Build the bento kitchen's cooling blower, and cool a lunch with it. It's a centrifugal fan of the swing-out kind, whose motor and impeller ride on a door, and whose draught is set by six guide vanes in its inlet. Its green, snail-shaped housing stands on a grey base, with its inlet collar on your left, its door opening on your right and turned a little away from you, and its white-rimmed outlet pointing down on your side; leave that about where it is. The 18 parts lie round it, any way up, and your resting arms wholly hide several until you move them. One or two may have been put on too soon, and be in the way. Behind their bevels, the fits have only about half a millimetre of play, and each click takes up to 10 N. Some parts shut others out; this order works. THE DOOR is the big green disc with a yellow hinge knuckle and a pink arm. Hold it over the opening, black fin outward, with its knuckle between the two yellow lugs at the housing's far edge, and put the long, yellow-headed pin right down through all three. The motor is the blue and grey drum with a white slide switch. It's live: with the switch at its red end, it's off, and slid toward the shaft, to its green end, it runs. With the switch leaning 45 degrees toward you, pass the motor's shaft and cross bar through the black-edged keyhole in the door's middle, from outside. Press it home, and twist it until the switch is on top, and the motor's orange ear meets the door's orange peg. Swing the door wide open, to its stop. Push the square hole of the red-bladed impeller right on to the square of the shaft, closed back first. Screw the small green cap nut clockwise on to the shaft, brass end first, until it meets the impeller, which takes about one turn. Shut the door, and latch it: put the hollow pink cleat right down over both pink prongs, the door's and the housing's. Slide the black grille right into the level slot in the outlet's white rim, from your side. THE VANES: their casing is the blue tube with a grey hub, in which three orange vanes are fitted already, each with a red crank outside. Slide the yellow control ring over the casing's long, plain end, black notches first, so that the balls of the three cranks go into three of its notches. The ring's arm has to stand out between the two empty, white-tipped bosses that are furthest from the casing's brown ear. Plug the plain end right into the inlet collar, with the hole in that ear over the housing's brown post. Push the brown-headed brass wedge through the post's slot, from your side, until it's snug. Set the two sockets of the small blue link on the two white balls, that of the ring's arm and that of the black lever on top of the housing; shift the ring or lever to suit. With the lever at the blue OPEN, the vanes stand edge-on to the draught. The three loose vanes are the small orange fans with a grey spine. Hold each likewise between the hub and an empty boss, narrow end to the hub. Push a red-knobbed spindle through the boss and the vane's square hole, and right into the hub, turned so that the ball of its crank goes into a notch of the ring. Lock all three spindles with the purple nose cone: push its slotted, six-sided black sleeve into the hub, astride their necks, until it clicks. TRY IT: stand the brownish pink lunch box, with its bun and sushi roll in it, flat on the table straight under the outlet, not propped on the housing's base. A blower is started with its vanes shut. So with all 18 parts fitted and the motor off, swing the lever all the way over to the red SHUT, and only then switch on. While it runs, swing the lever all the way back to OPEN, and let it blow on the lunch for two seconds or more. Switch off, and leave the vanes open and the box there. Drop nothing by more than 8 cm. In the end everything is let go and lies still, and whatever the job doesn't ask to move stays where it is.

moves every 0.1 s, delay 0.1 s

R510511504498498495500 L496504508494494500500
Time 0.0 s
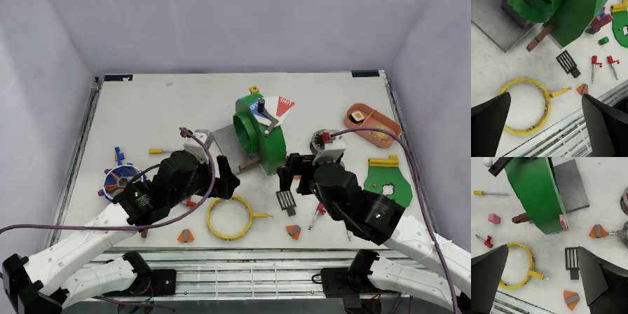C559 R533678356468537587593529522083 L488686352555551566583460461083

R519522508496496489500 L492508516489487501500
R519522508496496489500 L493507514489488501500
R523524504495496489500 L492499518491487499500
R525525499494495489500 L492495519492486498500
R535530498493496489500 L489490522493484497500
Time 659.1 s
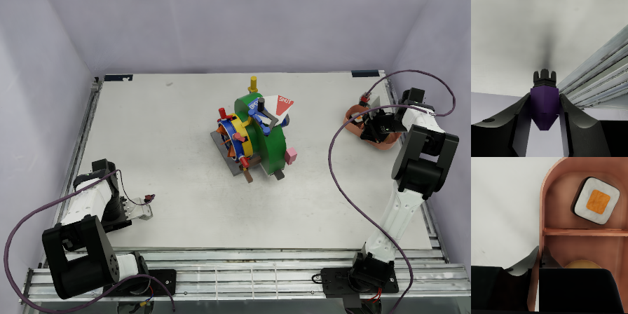C559 R603735416450574545568502573003 L395732332475596489536498407030

R502475509506499498498 L499490504
R501482507505499499498 L499491504
R500492503 L498491505
R499502499 L498491505
R498506498 L499492505
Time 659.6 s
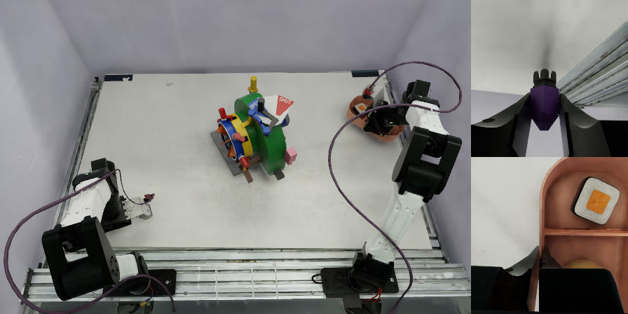C559 R604727418451572549568496573003 L395730332475596489536499407030

R498506499 L499494502
R498506500 L500498500
R498506500
R499506500
R499506500
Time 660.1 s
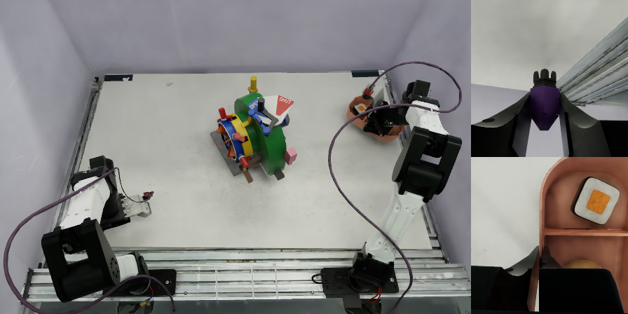C559 R604727418451572549568496573003 L395729333475596490536500407030

R499506500
R499506500
R500506499
R500505500
R500504500
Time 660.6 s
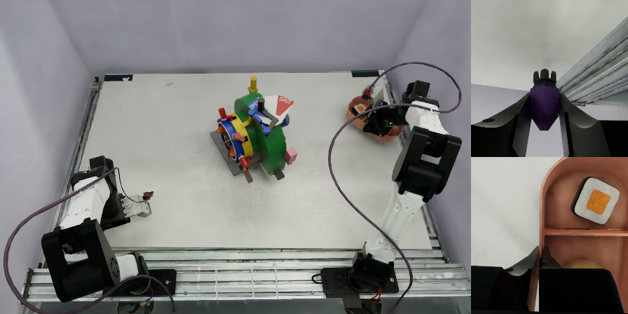C559 R603728418450572549567497574003 L395729333475596490536500407030

hold
hold
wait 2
R495499494494499505498 L508497513506497497490
R489499488488497511498 L516494526512494493490
R486484481486492511498 L522478539515494490490
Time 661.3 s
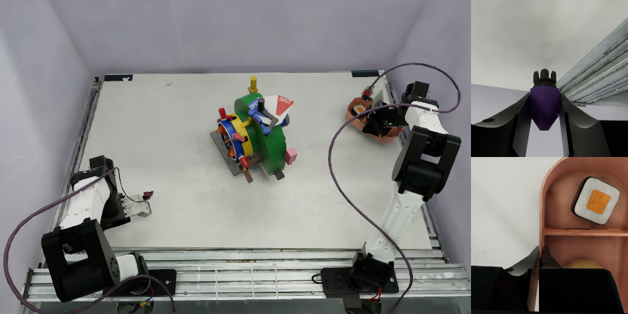C559 R603729418449572547567499574003 L395728334476597491537501407030

R483471473488488509498 L527465545516495488490
R490452461491487506498 L532454545514496486490
R496440454494487505498 L536450538511497484490
R504440449497489503498 L544453534508498480490
R509441446499490501498 L551457532507499477490
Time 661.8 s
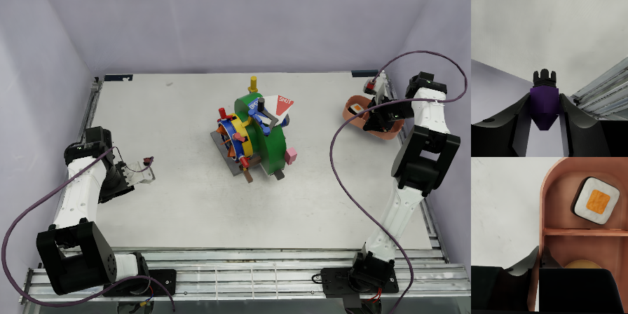C559 R600718413439572534556509582003 L403712354487598513540517410030

R506453452502493498498 L552471529505499477490
R502461463506494495498 L551483526504498477490
R498469472508495493498 L549492524504498478490
R497481478506497494498 L538496517503498483490
R499488478504497494498 L538498521505498482490
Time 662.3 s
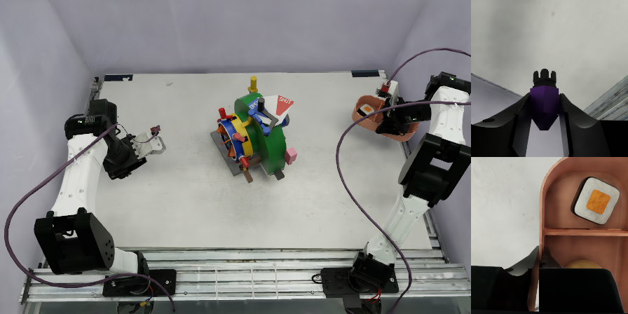C559 R603706401439572533550503587003 L418701366510597521544515411030

R499492475503496494498 L540500526506497481490
R498492469503496494498 L544502533508497479490
R494491460501494494498 L547504536509498478490
R491492454500493495498 L548505536510498478490
R488494450499491496498 L548506535510498477490
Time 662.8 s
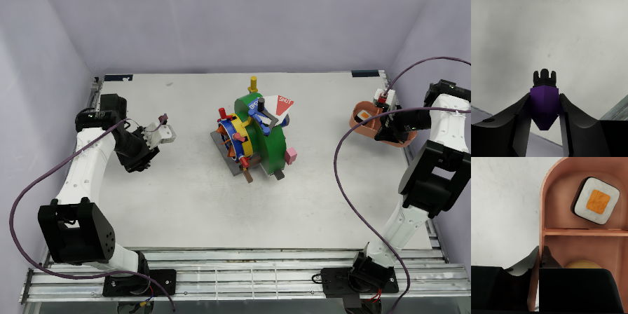C559 R599705393439572532544498590003 L430703373527593525548509413030

R492497459497493497498 L538506525508498482490
R489501457495493499498 L538510521506498481490
R485504455493493499498 L539511519506498480490
R480507449492493500498 L543511520507499479490
R479504451489493504498 L549511520508500475490
